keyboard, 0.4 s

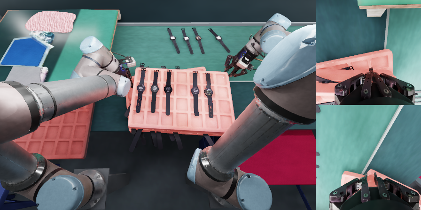R 386 680 485, -34 92 -18, 45 0 -89, 25. L -138 701 428, 39 92 -2, 5 0 100, 0. Camera 759, 0 91 40, 100 -1 0

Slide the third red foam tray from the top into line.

R> d2 w3 x1 L> a3
